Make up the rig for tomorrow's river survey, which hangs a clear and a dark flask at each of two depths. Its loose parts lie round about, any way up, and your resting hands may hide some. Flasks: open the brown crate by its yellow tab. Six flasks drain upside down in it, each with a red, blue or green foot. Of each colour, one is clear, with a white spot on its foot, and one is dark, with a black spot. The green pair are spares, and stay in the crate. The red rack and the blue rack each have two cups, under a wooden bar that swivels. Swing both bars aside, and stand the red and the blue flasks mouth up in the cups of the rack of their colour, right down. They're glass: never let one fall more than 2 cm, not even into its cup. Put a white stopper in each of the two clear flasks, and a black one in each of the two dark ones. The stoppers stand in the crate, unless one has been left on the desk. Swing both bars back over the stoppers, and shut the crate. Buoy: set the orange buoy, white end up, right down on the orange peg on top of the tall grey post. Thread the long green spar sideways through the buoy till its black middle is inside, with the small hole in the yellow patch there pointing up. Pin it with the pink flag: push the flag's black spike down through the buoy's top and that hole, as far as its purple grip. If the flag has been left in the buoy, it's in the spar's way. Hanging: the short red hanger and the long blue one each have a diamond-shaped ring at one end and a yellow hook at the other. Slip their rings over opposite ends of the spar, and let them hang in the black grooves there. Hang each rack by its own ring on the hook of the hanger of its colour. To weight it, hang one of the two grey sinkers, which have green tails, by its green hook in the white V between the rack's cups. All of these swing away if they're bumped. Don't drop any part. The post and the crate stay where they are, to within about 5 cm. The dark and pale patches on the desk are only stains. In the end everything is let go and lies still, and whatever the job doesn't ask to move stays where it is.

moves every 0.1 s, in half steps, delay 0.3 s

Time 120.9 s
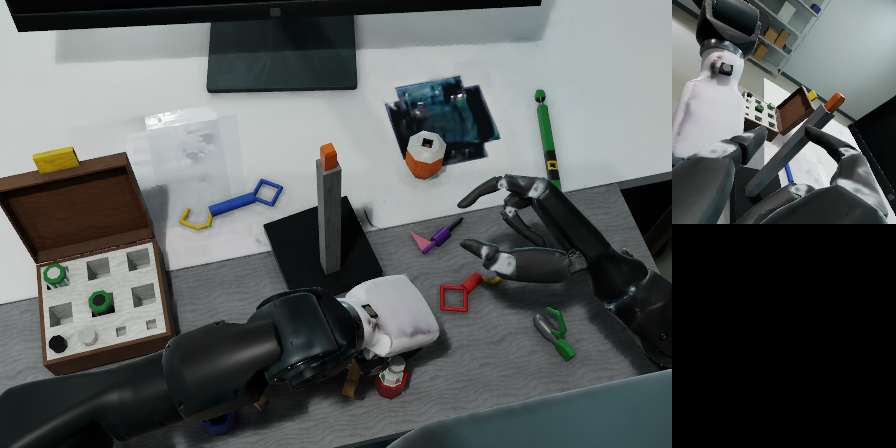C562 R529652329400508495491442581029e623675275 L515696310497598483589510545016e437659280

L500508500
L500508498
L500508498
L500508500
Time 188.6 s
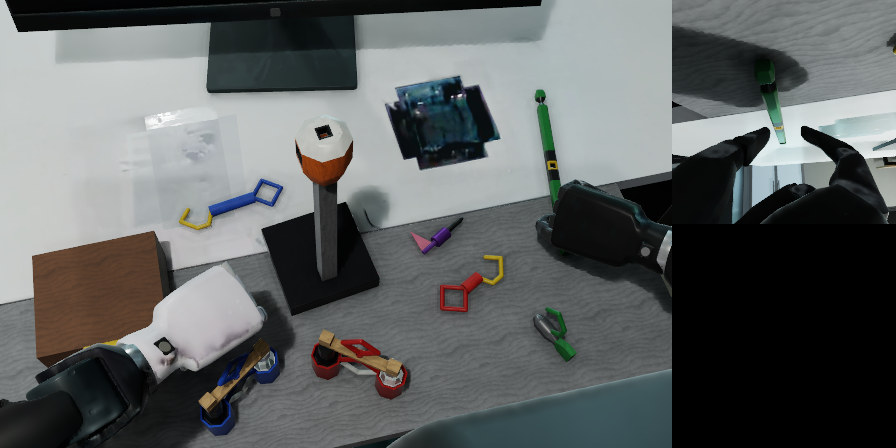C562 R571707360499571570400496503024e629664280 L471690318506597525585481549000e401643252

R499496506
hold
hold
R500506510
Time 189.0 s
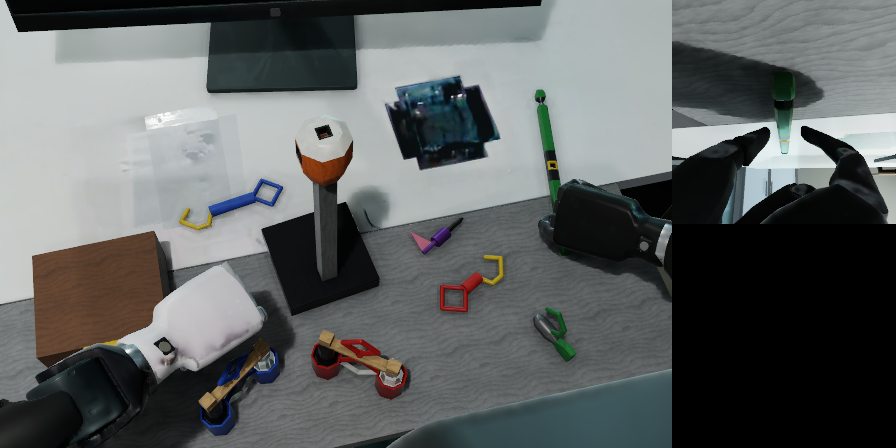C562 R574710364500571571400500501024e628661284 L471690318506597525585481549000e401643252

R500516518
R500520522
R496518520e485484525
R496514518e488478528
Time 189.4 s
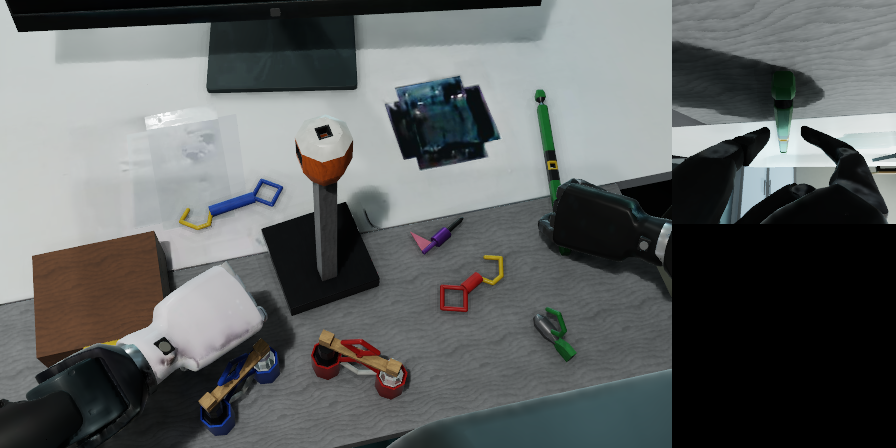C562 R574711365500570571400500500024e628661285 L471690318506597525585481549000e401643252

R500512518
R503502517
R500500508
R496500501500500502479
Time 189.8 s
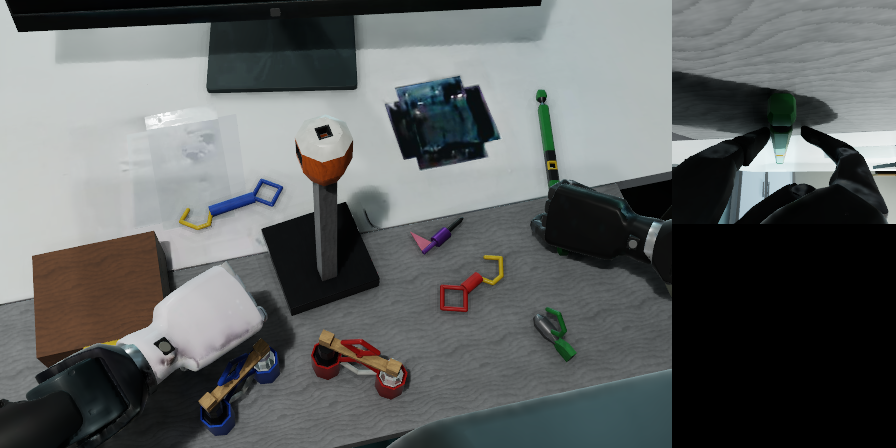C562 R573715368500571571400500499024e625660288 L471690318506597525585481549000e401643252

R496500499500500502479
R498500500500500500492
hold
hold
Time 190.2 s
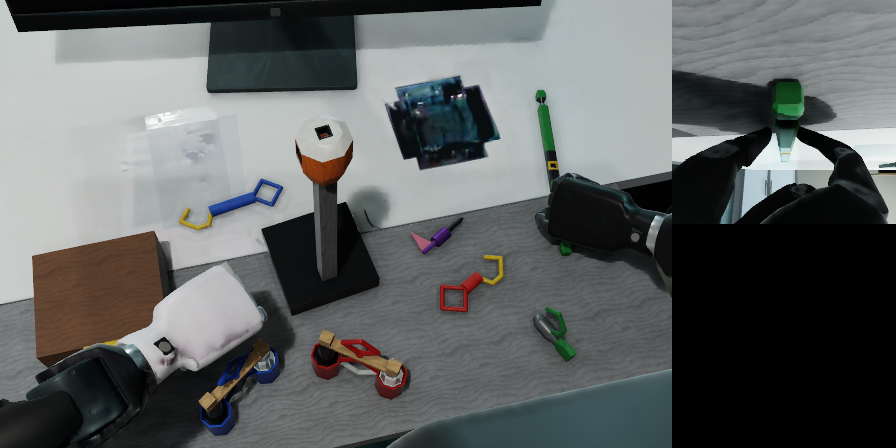C562 R574715369501570571400501500015e624659289 L471690318506597525585482549000e401643252

hold
R500490500
R502480500
R500464500e516462509
R505456503e520450512
R508422512500508508500
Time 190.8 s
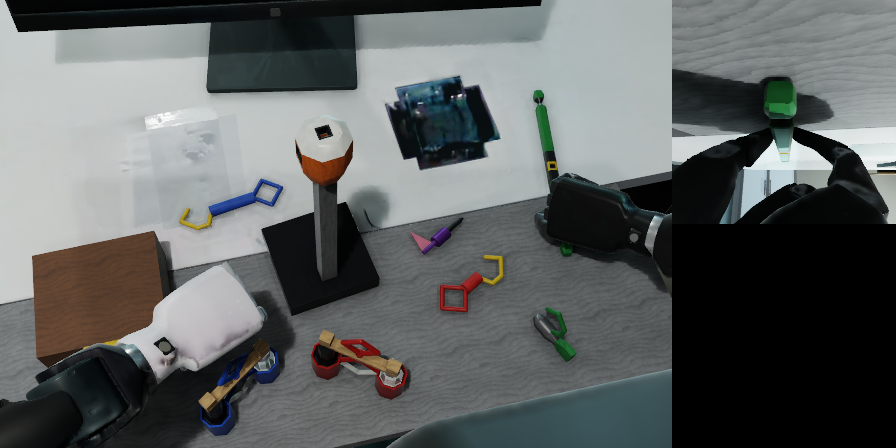C562 R573715369500570571400500500013e624658289 L471690318506597525585482549000e401643252

R507394518500516520500
R505382517497526534500
R507390514492532541500e531458486
R507404506485532546500e529462486
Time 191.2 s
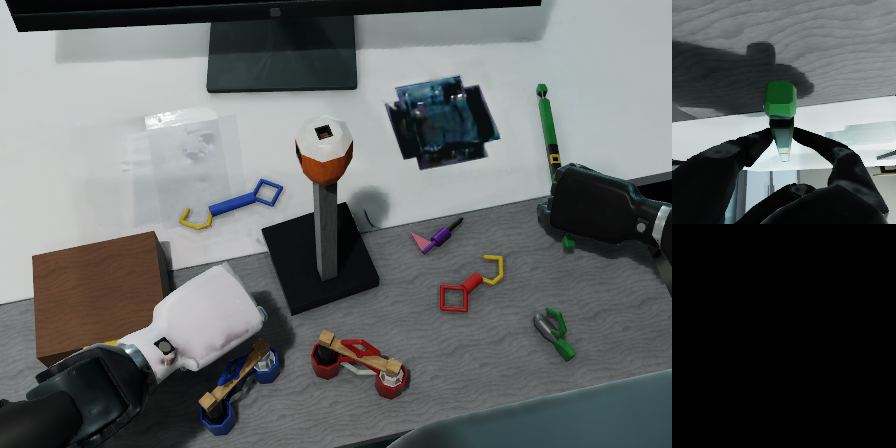C562 R573706369499572569400495504013e628652290 L471690318506597525585482549000e401643252

R512414500479532545500
R507418497476530548500
R503424495472526549500
R496442489465522550500
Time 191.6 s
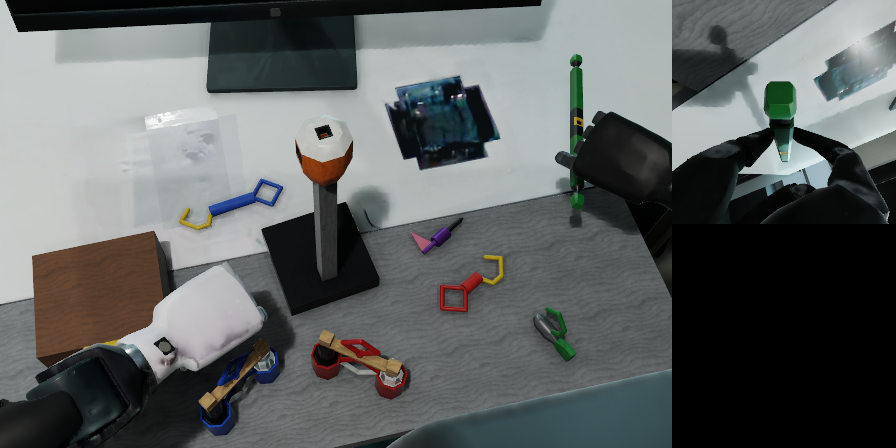C562 R572686371490577563410467527013e633646288 L471690318506597525585482549000e401643252

R490448488463518552500
R482452490463514552500
R479456492461512551500
R473462494459506553500
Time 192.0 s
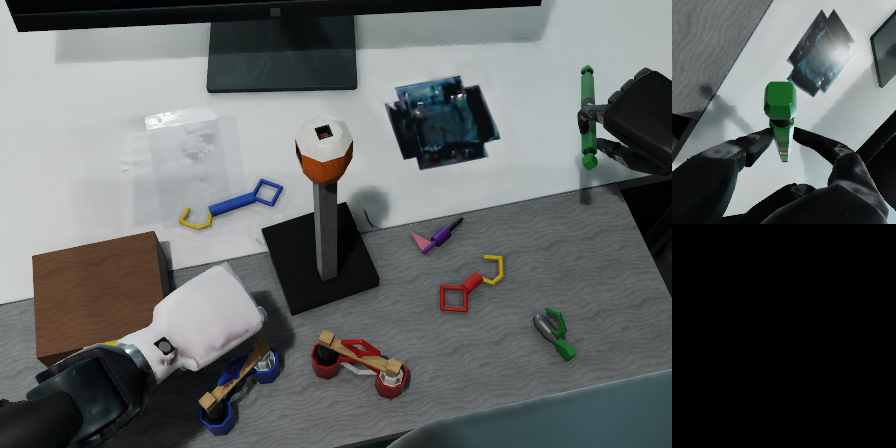C562 R571672370470583547433446551013e635643286 L471690318506597525585482549000e401643252

R468466496459504553500
R467472500459502553500
R464472499459498553500
R463474501458496555500
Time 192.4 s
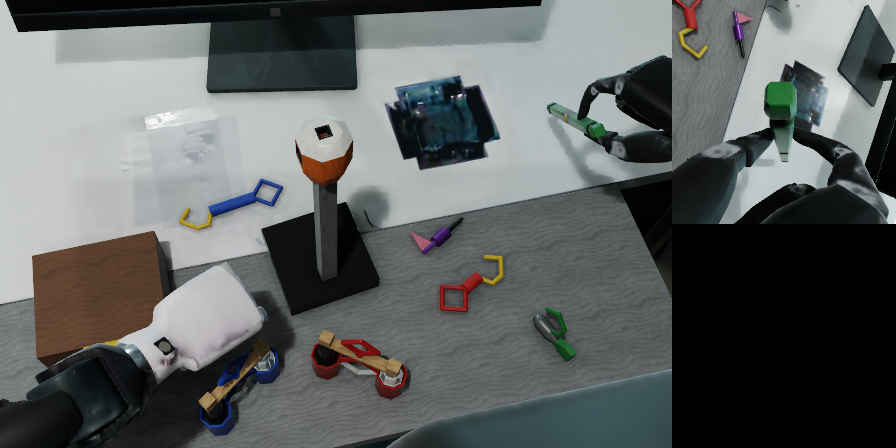C562 R566663368442577526458445572013e634645286 L471690318506597525585482549000e401643252

R465474501458494555500
R467474501458492555500
R469474504458490555500
R475472503460488555500
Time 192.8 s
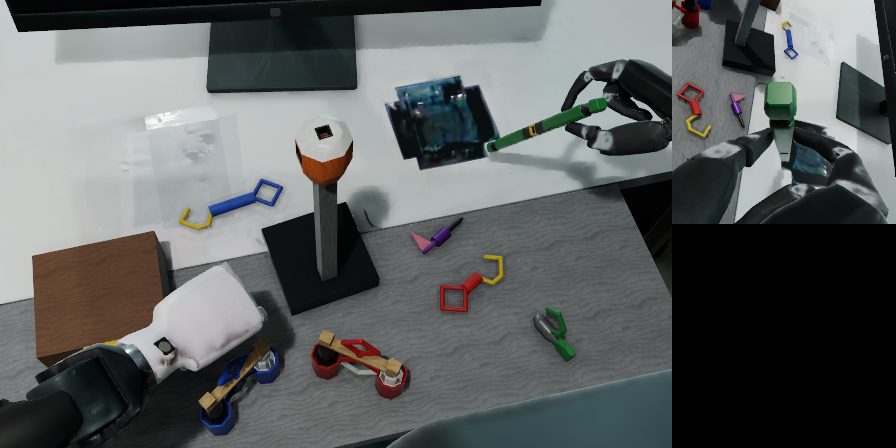C562 R560659367417555504477458588013e630650289 L471690318506597525585482549000e401643252

R479470504460486557500
R485470503462486558500
R489470502464486558500
R496468501465484560500
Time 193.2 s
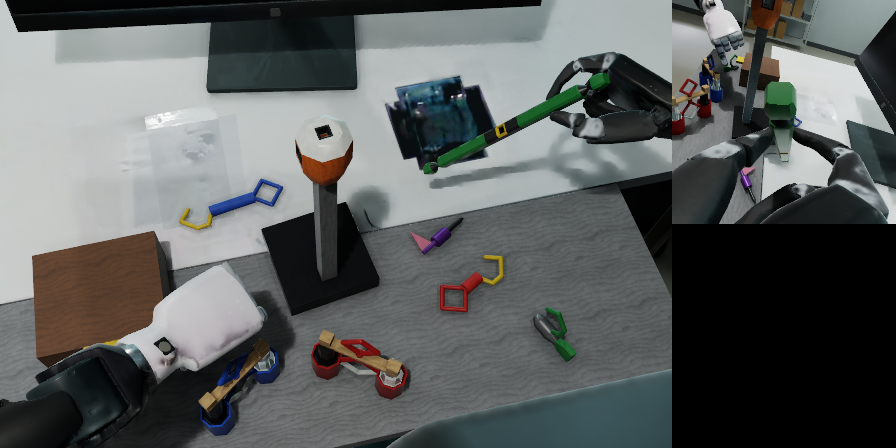C562 R555653367403518486482477596013e623656292 L471690318506597525585482549000e401643252

R504470503467484561500
R509472504471484563500
R512472502473484564500
R496482497477486554500
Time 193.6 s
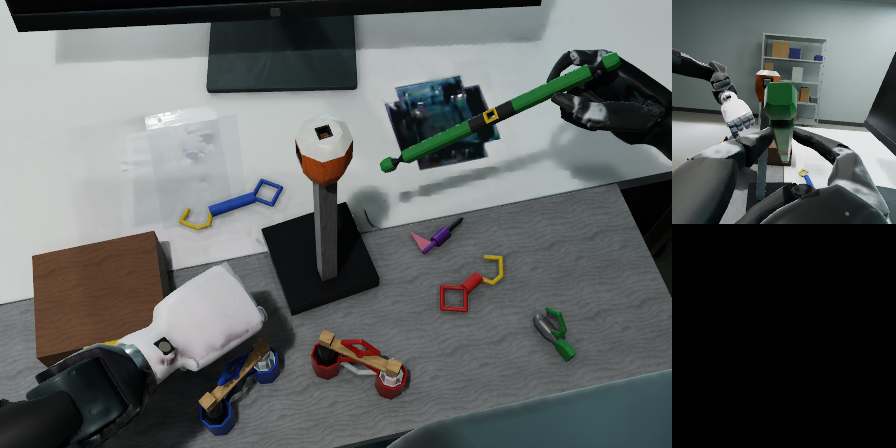C562 R554646367407474476477494597013e616662294 L471690318506597525585482549000e401643252

R480490490481490545500
R478500487489494526500
R482504488496496509500
R491504494
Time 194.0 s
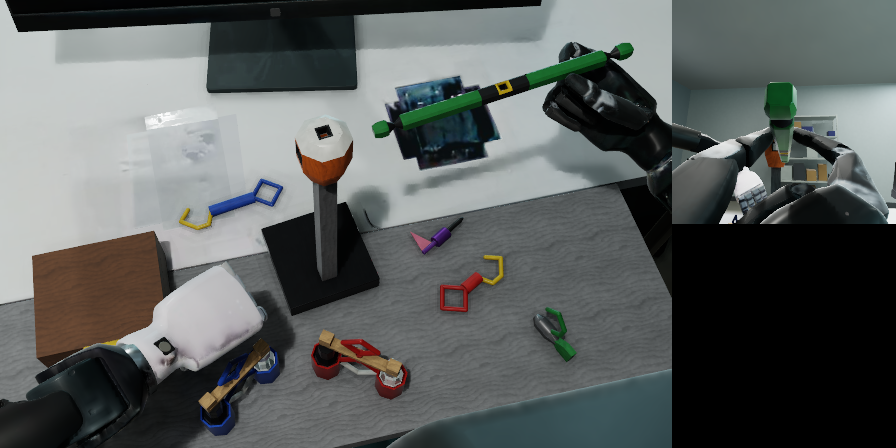C562 R555641367427436476469500595013e607668295 L471690318506597525585482549000e401643252

R495500497
R495500497
R495500497
hold
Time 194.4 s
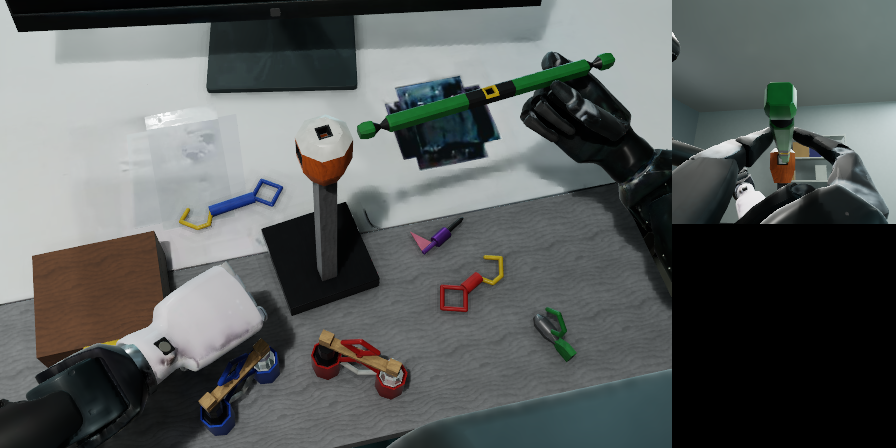C562 R551641366433430476466500594013e604672294 L471690318506597525585482549000e401643252

hold
hold
hold
R500500498502500500500
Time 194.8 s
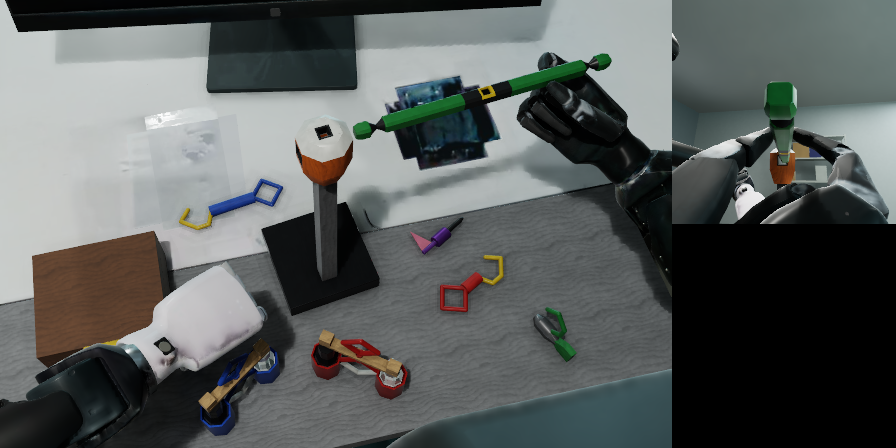C562 R551641365433430476466500594013e603673293 L471690318506597525585482549000e401643252

R497500495504498501500
R497500495
hold
R498500498
R496502497
R495502497
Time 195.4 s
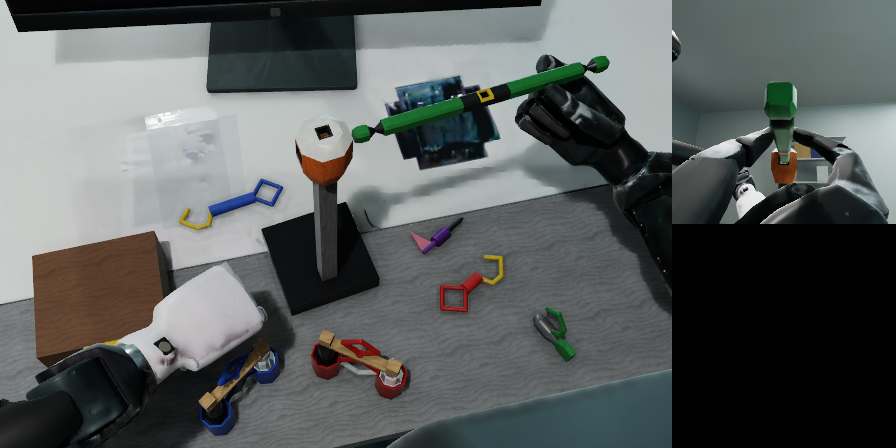C562 R550641365433430475465500594013e603673293 L471690318506597525585482549000e401643252

R493500496
R493500496
R491500496
R489502496
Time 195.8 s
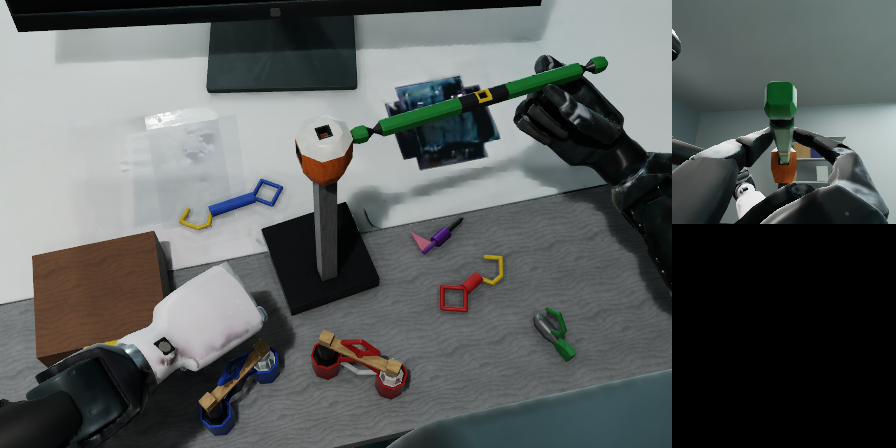C562 R550641365433430475465499594013e603673293 L471690318506597525585482549000e401643252

R485502495
R487502495
R485500493
R485500493
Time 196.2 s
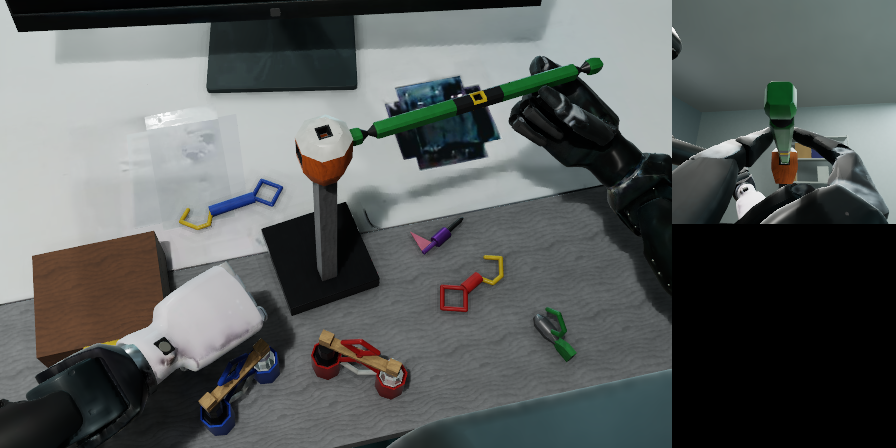C562 R548641364434430474465499594013e602674293 L471690318506597525585482549000e401643252

R485502493
R487502495
R485502495
R485500495
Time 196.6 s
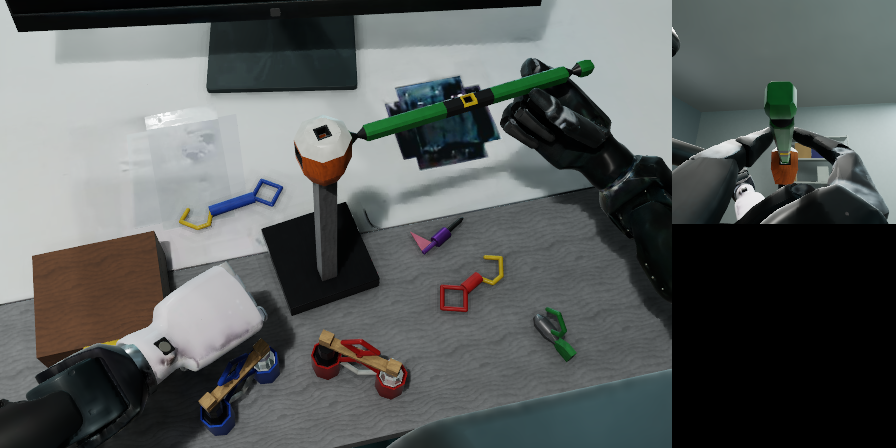C562 R546641363434430474465499594013e602675293 L471690318506597525585482549000e401643252

R485500493
R485502493
R485502495
R485502495
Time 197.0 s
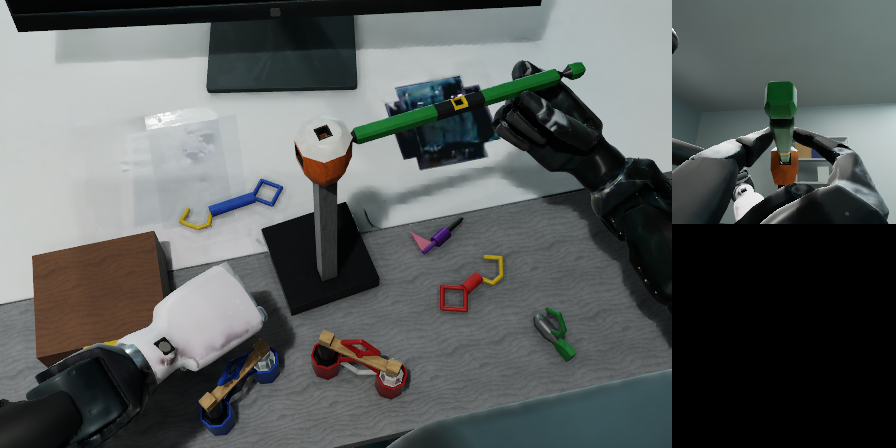C562 R543641362434430474465499594013e601675292 L471690318506597525585482549000e401643252

R485502495
R485502495
R485502495
R483502493
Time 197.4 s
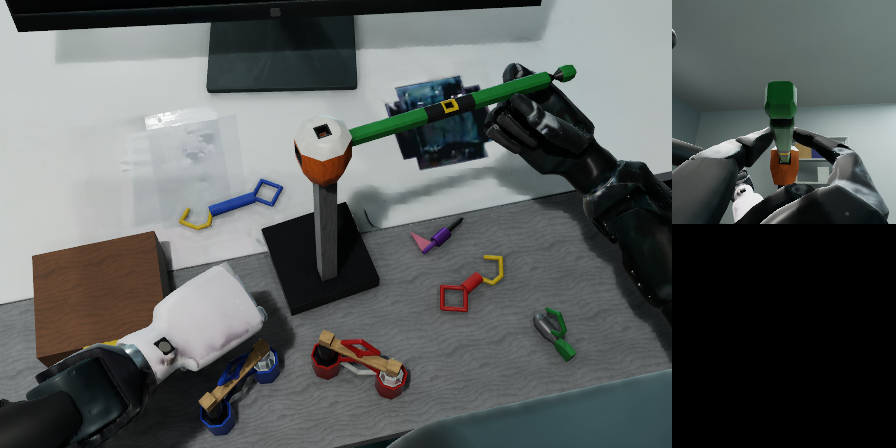C562 R541641361434430474465499594013e600676292 L471690318506597525585482549000e401643252

R485502493
R485502493
R485502495
R485502495
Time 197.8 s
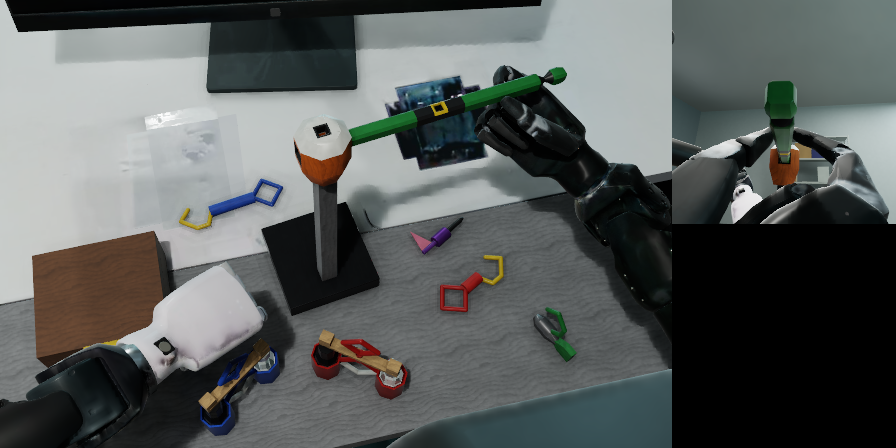C562 R538641360434430474465499594013e599677292 L471690318506597525585482549000e401643252

R491502496
R496502497
hold
hold
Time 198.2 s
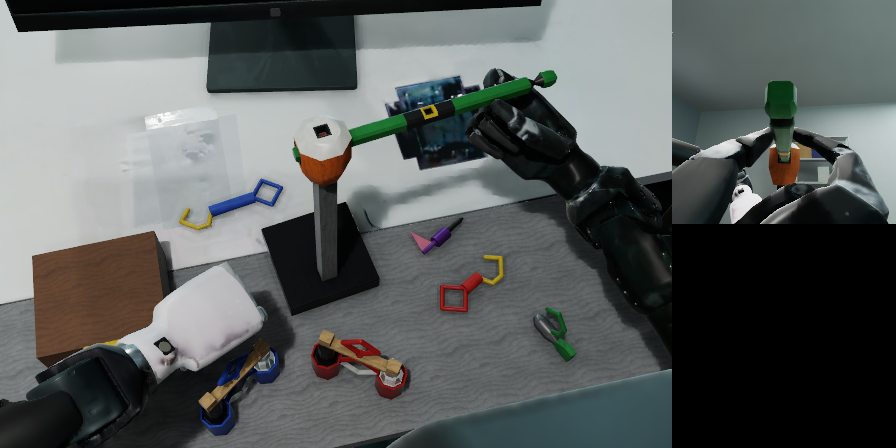C562 R536641360434430474465499594013e598678291 L471690318506597525585482549000e401643252

hold
R492500498
R487500495
R477502491
R473502491
R466502487
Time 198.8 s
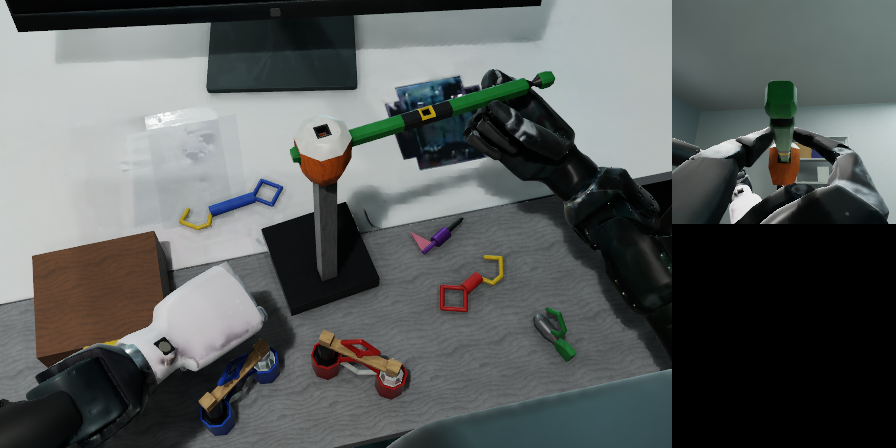C562 R535641359434430474465499594013e597678291 L471690318506597525585482549000e401643252

R460502486
R458502483
R457502483
R457502483
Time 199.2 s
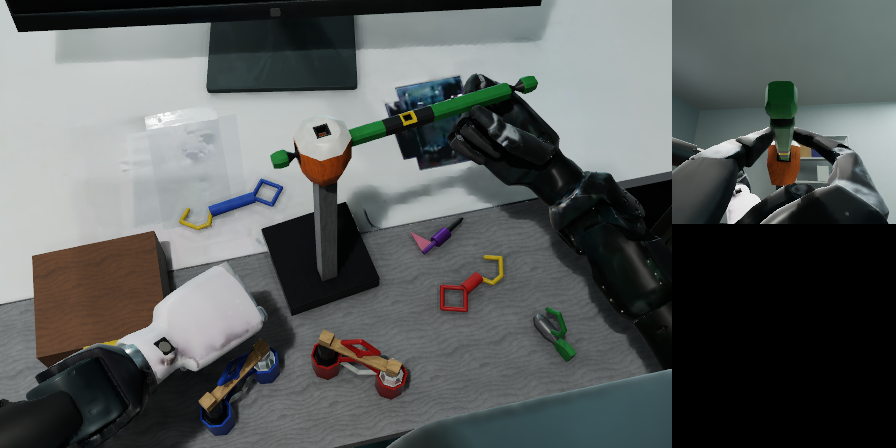C562 R530641357433430474465499594013e595679291 L471690318506597525585482549000e401643252

R457502483
R458500483
R457500483498498502500
R460498484
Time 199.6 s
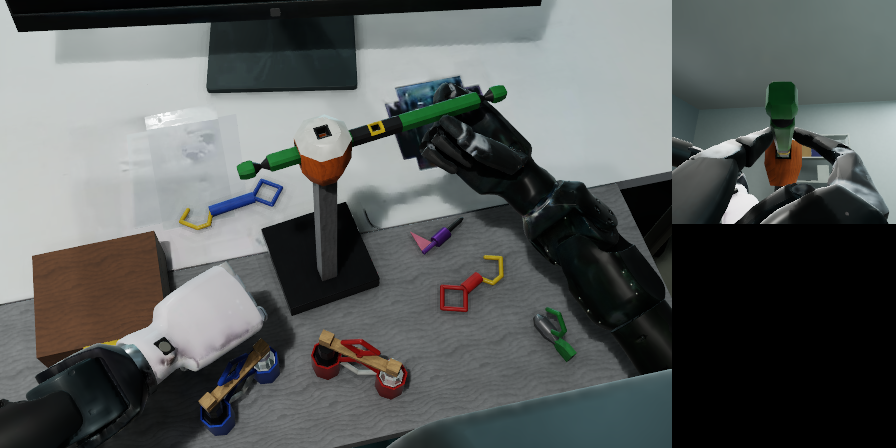C562 R522641355433430474465499594013e591681290 L471690318506597525585482549000e401643252

R464498487
R474498489
R479498492
R483498493
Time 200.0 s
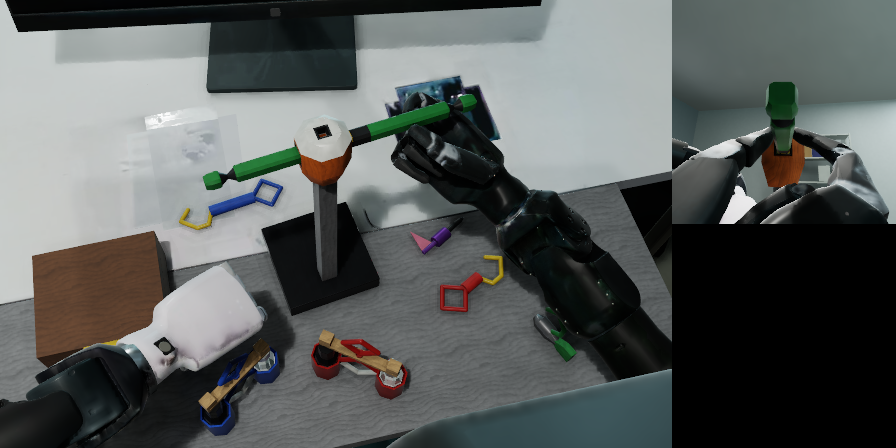C562 R515641352433430475465500594013e587683289 L471690318506597525585482549000e401643252

R485498495
R491500496
R495500497
hold
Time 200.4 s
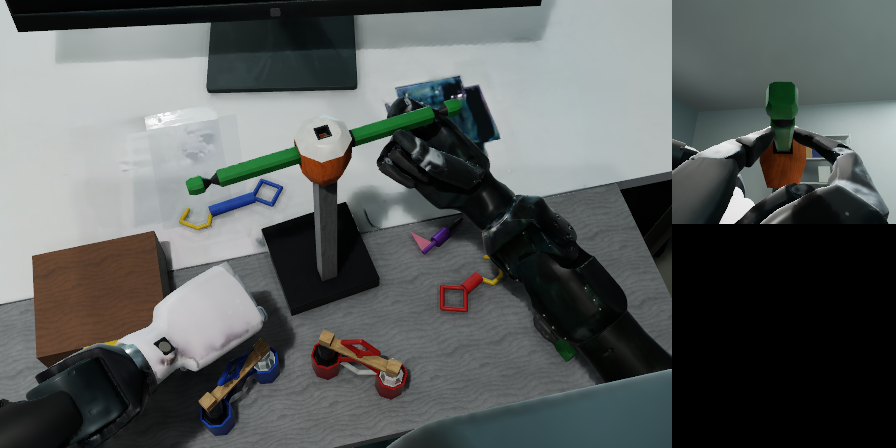C562 R512642351434429475465500594013e584684289 L471690318506597525585482549000e401643252

hold
R498500500500498500537
R498500500500498500537
R498500500500500500521
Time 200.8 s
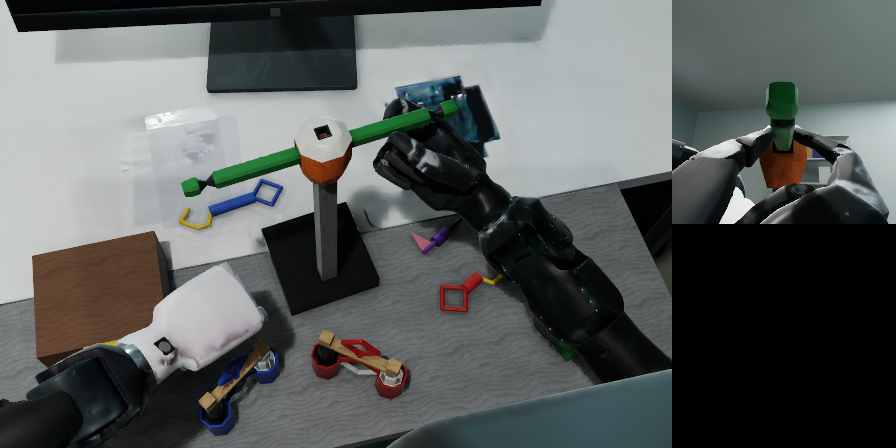C562 R511642350434429475465500594013e584684289 L471690318506597525585482549000e401643252

R500500500500500500505
hold
hold
hold
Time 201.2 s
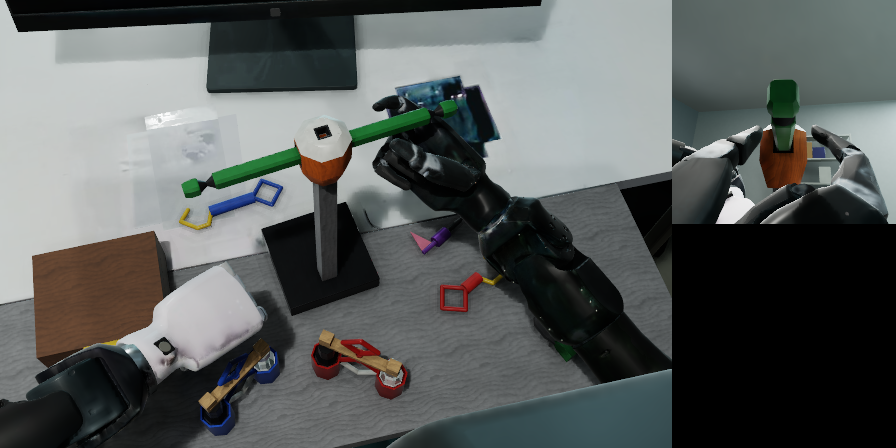C562 R511642350434429475465500594038e584684289 L471690318506597525585482549000e401643252

R515514505
R530530512
R538538512510502492500
R541538508522502482500
R533532499537498467491
R524528491548496455491
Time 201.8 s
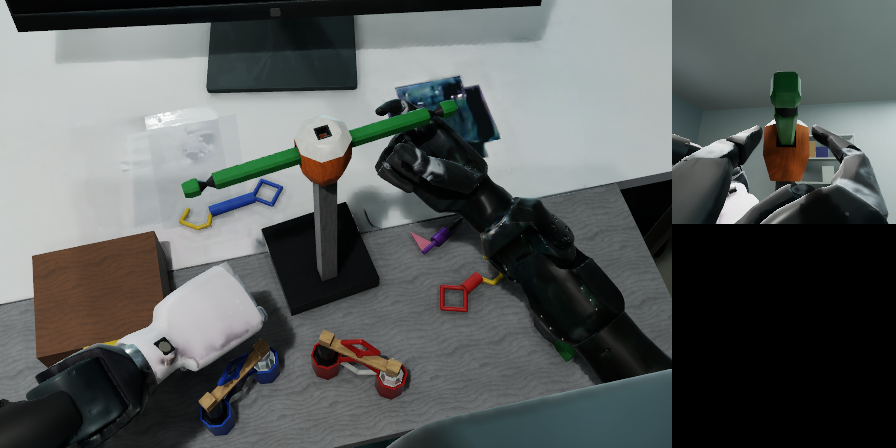C562 R513644350434430472463498593038e585684289 L471690318506597525585482549000e401643252

R523524488551494449500
R523526488551492449500
R524538491548492446500e536456526
R526544493544490446500e531460520
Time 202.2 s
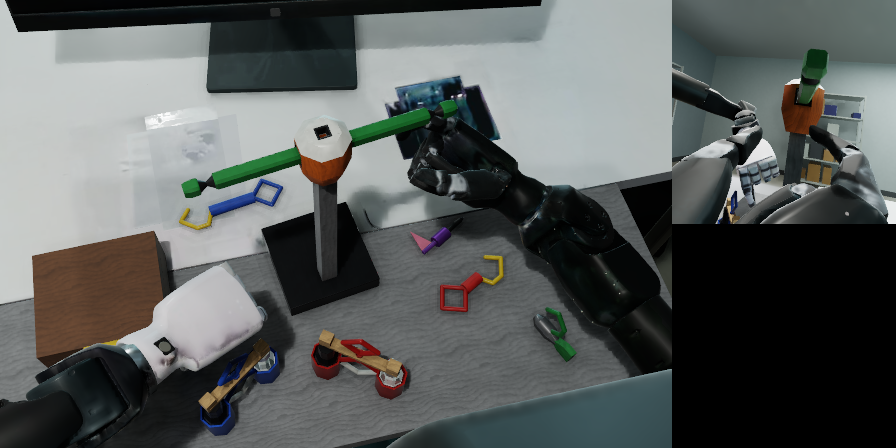C562 R518652348421457456459484590036e592679292 L471690318506597525585482549000e401643252

R533548499539490449500
R536552501537490446500
R538560504536490444500
R538562504534490444500
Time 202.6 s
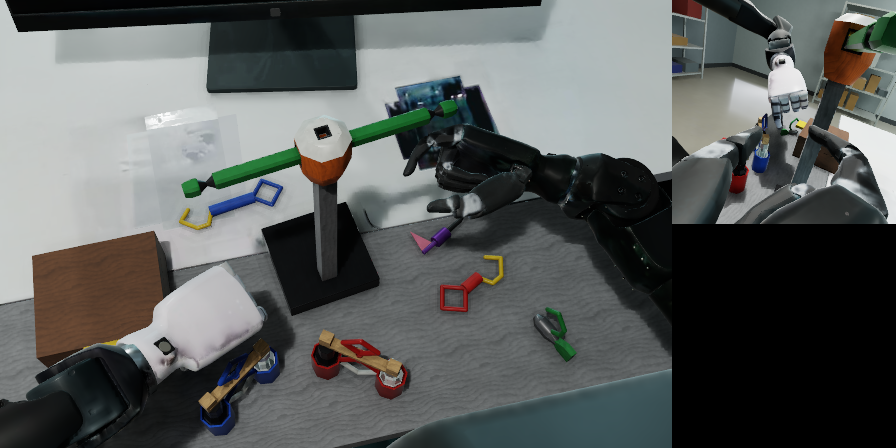C562 R521662345418504443444475579035e599671297 L471690318506597525585482549000e401643252

R534568505533490446500e514472511
R530572504532490445500e509480508
R510572502533490449500
R496572497535490450500
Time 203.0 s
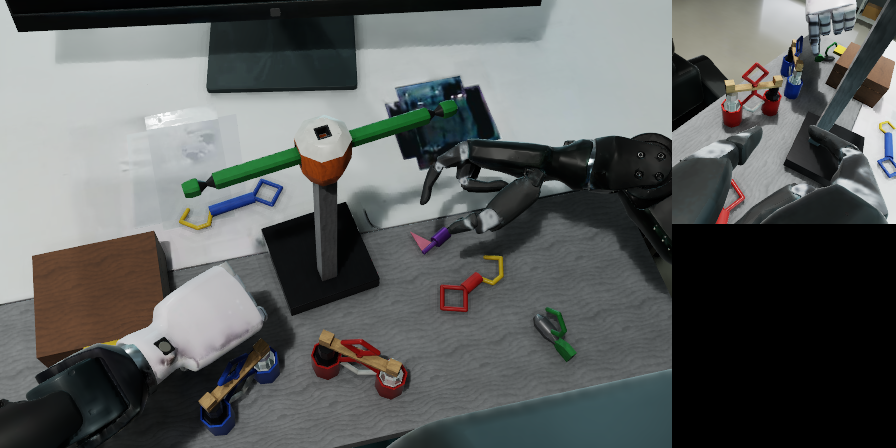C562 R528676345432548444430482569035e604663300 L471690318506597525585482549000e401643252

R480572498538490453500
R470568496542490453500
R469556504546494454500
R472542509546496454500
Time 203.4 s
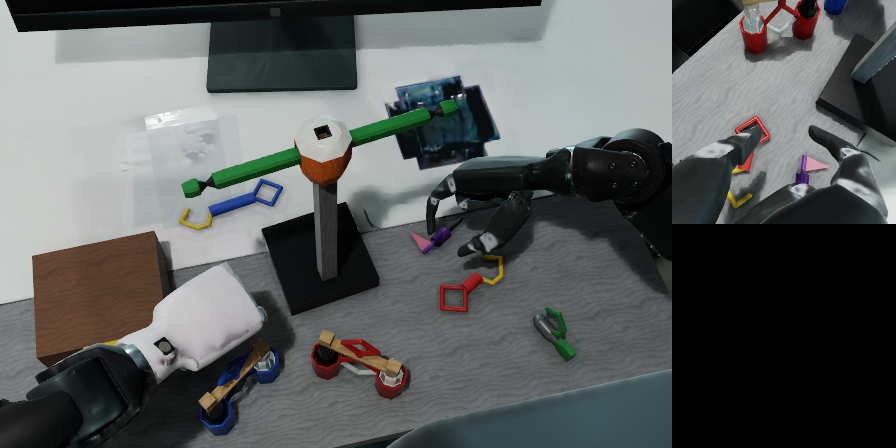C562 R531693345461581456422495562035e604660302 L471690318506597525585482549000e401643252

R485522522548504457500
R496508532549510459500
R504498531543512468500
R509498528536514475500e475524495
